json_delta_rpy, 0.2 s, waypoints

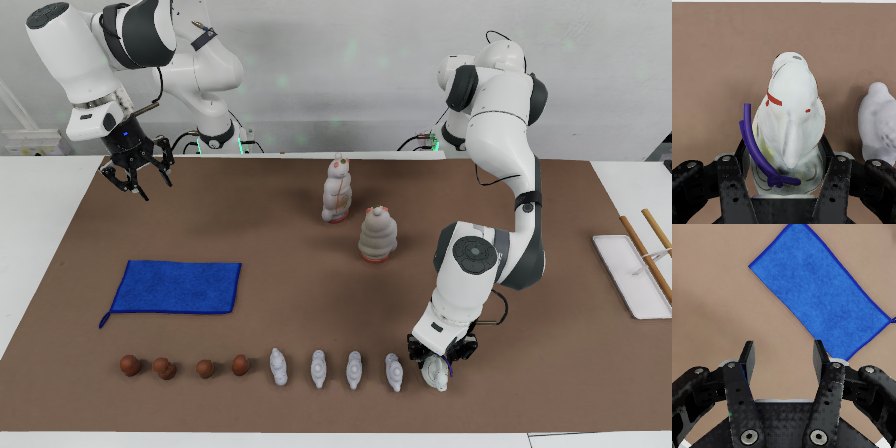R 487 -407 262, 18 18 -97, 70 -71 0, 54. L 790 191 35, 21 0 -98, -1 -100 0, 58. Camera 1036 -40 875, -59 2 -80, 1 100 2

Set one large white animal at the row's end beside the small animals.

{"right": {"position": {"x": 0.1, "y": 0.0, "z": -0.1}, "rotation": {"roll": 0.0, "pitch": 0.1, "yaw": 0.0}, "grip": 0.62}, "left": {"position": {"x": -1.8, "y": -0.1, "z": -1.5}, "rotation": {"roll": -0.1, "pitch": 0.6, "yaw": -0.1}, "grip": 0.86}}
